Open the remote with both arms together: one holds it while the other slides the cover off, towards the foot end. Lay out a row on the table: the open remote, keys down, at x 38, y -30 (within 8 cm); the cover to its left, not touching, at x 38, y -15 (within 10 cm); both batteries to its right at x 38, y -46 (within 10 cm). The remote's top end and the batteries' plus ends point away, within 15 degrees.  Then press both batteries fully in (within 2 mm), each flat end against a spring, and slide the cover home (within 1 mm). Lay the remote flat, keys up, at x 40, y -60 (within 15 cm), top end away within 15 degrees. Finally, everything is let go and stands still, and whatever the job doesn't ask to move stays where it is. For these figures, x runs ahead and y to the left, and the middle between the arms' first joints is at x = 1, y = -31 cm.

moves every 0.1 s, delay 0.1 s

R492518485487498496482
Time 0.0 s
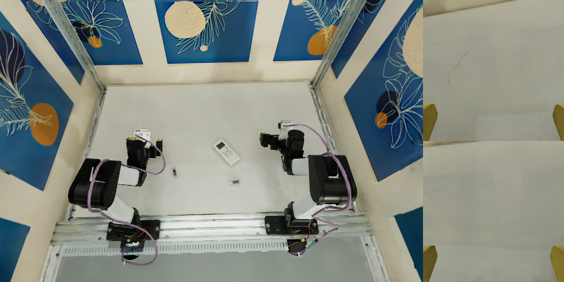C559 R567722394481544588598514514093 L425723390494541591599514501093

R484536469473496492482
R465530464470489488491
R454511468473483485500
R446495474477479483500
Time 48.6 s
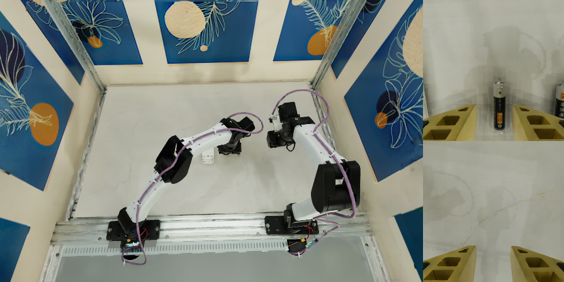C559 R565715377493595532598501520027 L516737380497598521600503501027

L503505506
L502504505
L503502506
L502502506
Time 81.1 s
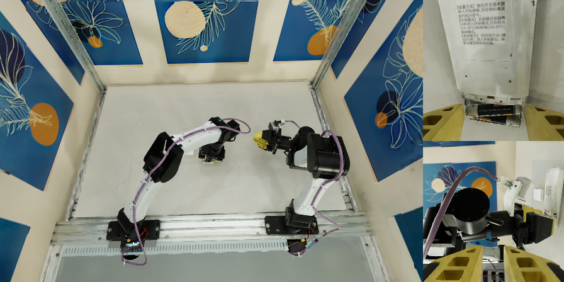C559 R541702376402499521498600499016 L494736368480598502598520493048

L503503501499500486500
L505504501499500485500
L507503501499500488500
L508503501499500491500
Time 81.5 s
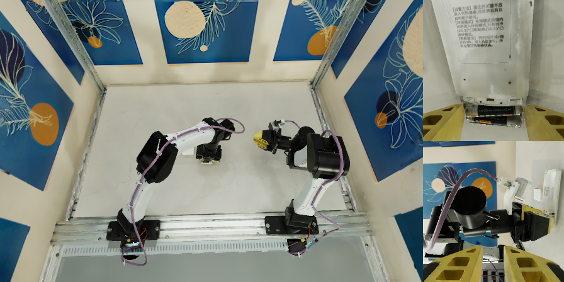C559 R541702376402499521498600499016 L493737368488599502599512493048

L508502501499500493500
L508502501500500493500
L508502501500500494500
L506501501500500495500
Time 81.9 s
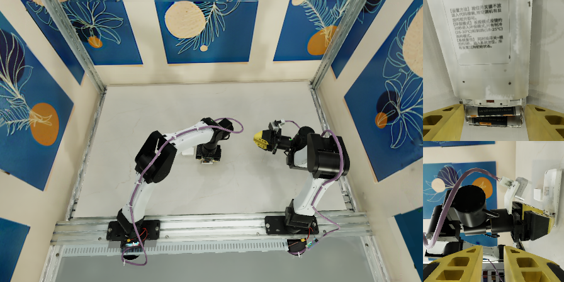C559 R541702376402499521498600499016 L493737368490600501599510493048

L506501501500500496500
L505502500500500497500
L505502500
L504502500
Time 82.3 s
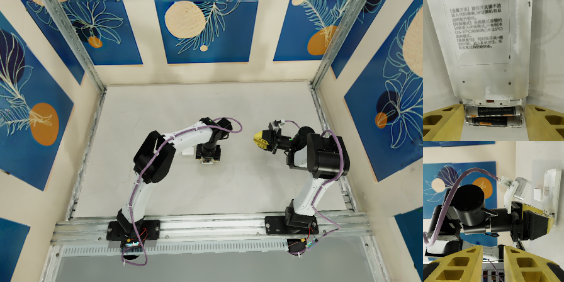C559 R541702376402499521498600499016 L493737368493600501600507493048

L503502500
L503502500
L502502500
L501502500
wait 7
L501501500500500500514
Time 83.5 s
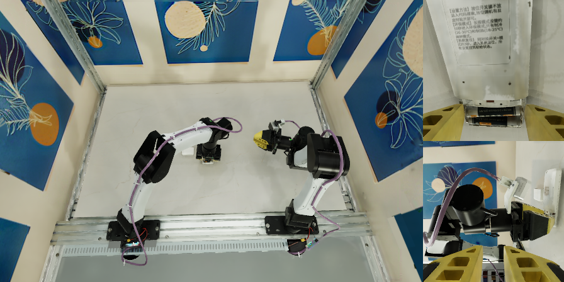C559 R541702376402499521498600499016 L494737368494600501600506493048

L501501500500500500507
hold
L496502500
L496502500
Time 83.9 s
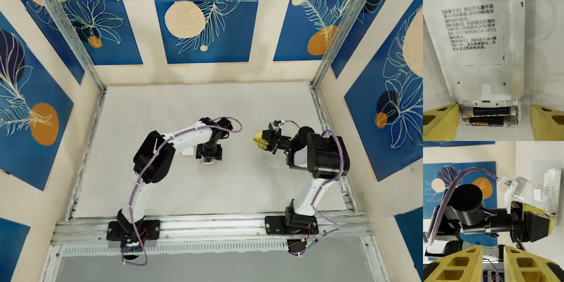C559 R541702376402499521498600499016 L495737368496600501600504493056

L496502500
L496502500
L497495500
L497489500
L497484499499502501500
L497480498500504501500
L497478496500507501500
L496478494499511502500
L496478495499509501500
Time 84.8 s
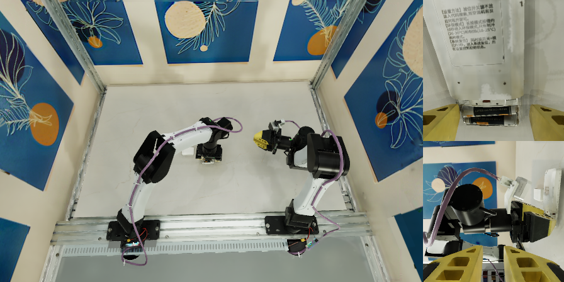C559 R541702376402499521498600499016 L495737368495600501599505490055

L496478495500506501500
L496478496500504501500
L497478496
L497478496
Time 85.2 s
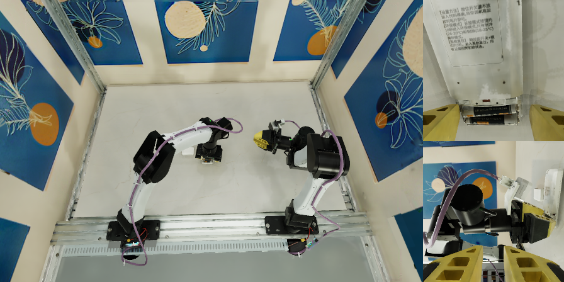C559 R541702376402499521498600499016 L495737368495600501599505485055

L497478496
L497479496
L497483497
L497490497
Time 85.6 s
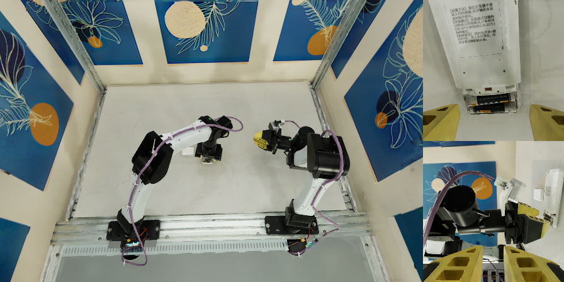C559 R541702376402499521498600499016 L495733368496600501599504484055

L497498498
L497503498
L499503500
L500503501
